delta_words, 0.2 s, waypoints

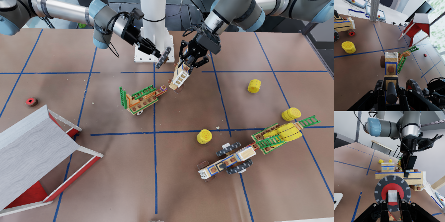R -16 480 520, 84 42 -33, -13 -44 -89, 26. L 95 464 432, -47 85 -25, -87 -40 29, 32. Camera 700, 4 90 42, 100 -5 0

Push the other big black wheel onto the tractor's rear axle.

R right 19 near 6 tipnear 1 tipright 1 close 10 L right 0 tipaway 0 close 10
